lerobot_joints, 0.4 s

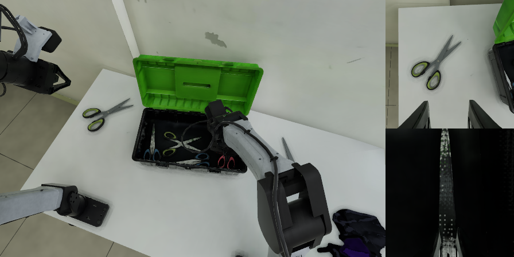R joints 36 122 87 -55 14 32, 342 -109 22, 15 -19 -97, 6 -98 20, 15. L joints 12 76 98 -83 6 12, 273 354 316, 49 0 -87, -2 -100 -1, 33. Camera 78 -60 718, 40 13 -91, 32 -95 0
{"right_j1.pos": 36.3, "right_j2.pos": 121.7, "right_j3.pos": 86.6, "right_j4.pos": -54.8, "right_j5.pos": 14.1, "right_j6.pos": 32.3, "right_grip.pos": 16, "left_j1.pos": 12.2, "left_j2.pos": 75.5, "left_j3.pos": 97.6, "left_j4.pos": -83.2, "left_j5.pos": 5.8, "left_j6.pos": 12.2, "left_grip.pos": 34}

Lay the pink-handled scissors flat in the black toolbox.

{"right_j1.pos": 36.3, "right_j2.pos": 122.0, "right_j3.pos": 86.6, "right_j4.pos": -54.8, "right_j5.pos": 14.1, "right_j6.pos": 32.3, "right_grip.pos": 0, "left_j1.pos": 11.8, "left_j2.pos": 75.5, "left_j3.pos": 97.3, "left_j4.pos": -83.1, "left_j5.pos": 5.7, "left_j6.pos": 12.2, "left_grip.pos": 34}
